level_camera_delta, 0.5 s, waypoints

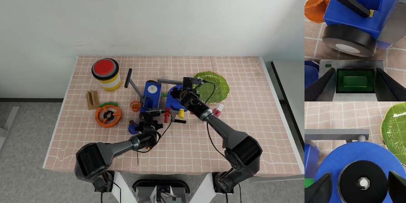R 148 763 460, 5 77 64, 99 3 -11, 67. L -39 870 324, -7 82 57, 99 1 11, 45. Camera 947, -2 88 47, 100 2 0

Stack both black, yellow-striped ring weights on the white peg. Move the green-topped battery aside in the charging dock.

R502503500500500499445 L500504498499499499455
